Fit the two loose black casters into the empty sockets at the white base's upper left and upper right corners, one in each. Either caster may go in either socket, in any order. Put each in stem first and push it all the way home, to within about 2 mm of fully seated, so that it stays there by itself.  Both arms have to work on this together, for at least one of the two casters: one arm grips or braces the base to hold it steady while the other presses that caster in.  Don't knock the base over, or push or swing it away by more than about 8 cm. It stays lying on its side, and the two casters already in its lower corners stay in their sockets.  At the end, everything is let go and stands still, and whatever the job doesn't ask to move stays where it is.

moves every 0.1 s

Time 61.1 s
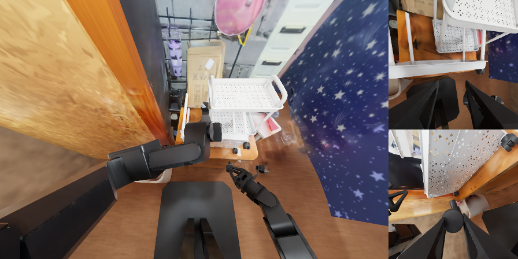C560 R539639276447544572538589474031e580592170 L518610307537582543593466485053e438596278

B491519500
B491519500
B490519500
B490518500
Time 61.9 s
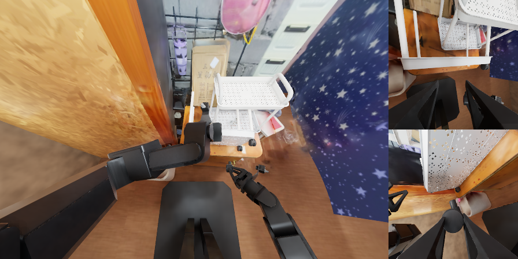C560 R538636274447544573537589473031e580589167 L517607305537582543593466485053e437593276

B490519500
B491519500
B491519500
B491519500
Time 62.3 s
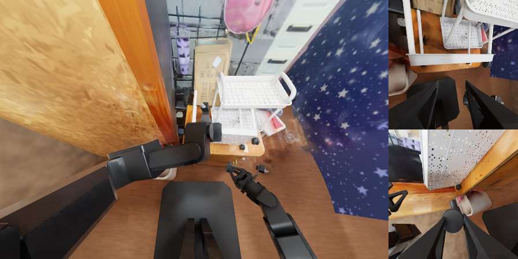C560 R545634276447544572538589474031e586588170 L524605307537582543593466486053e444591278

B490519500
B490519500
B490519500
B490519500
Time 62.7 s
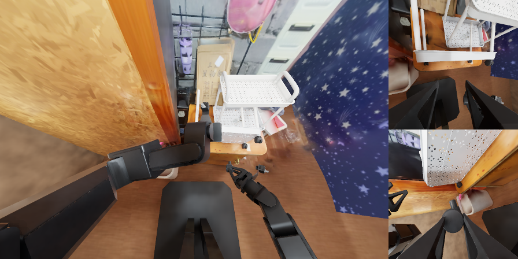C560 R542632278447544572538589474031e583585172 L521602309537582543593466485053e441589280

B490519500
B490518500
B491518500
B491518500
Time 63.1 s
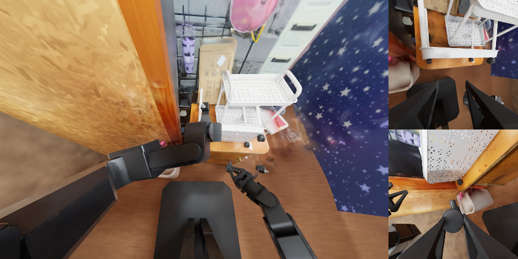C560 R540632279447544573537589473031e581585172 L520603310537582543593466485053e439589282

B491519500
B490519500
B490519500
B490519500
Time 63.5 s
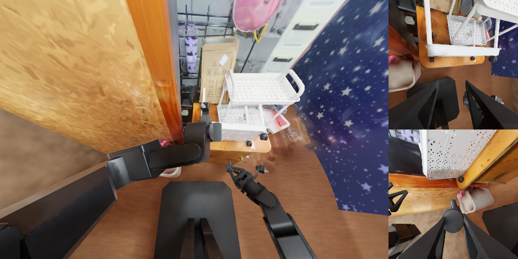C560 R543634276448544573537589473031e583587170 L522605307537582543593466485053e442591279

B490519500
B490519500
B490519500
B491519500
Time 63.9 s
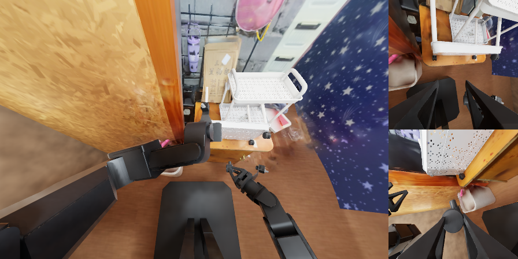C560 R541634275447544572537589474031e583587168 L521604306537582543593466485053e441591277

B491519500
B491519500
B490518500
B490518500
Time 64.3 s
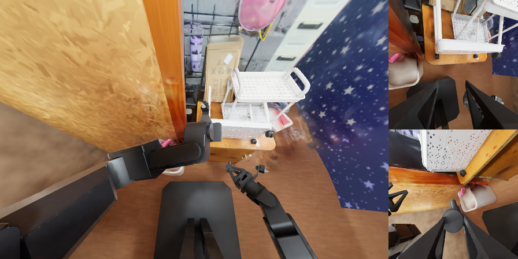C559 R539633277447544573537589473031e580586170 L519604308537582543593466485053e438590279

B490518500
B492514500
B495510500
B497506500
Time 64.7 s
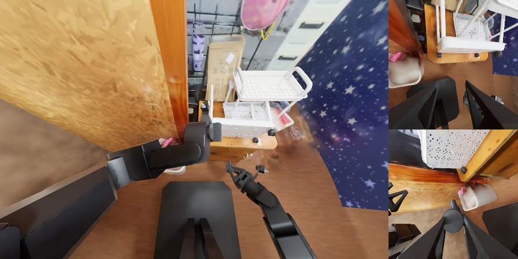C560 R541634273447544572538589474031e582587167 L520604305537582543593466485053e440590275

hold
hold
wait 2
L500502508
L501502517
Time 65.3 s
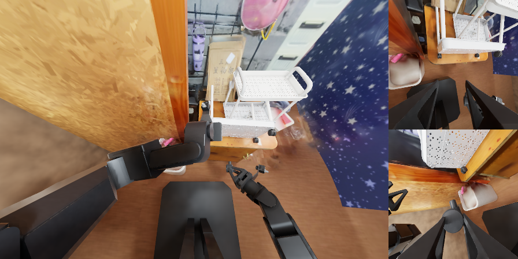C560 R541634274447544572538589474031e582587167 L520604306537582543593466484053e440590275

R497501505 L501505528
R494502509499500500490 L503505536
R492500510 L503502533
R488496521 L504500535
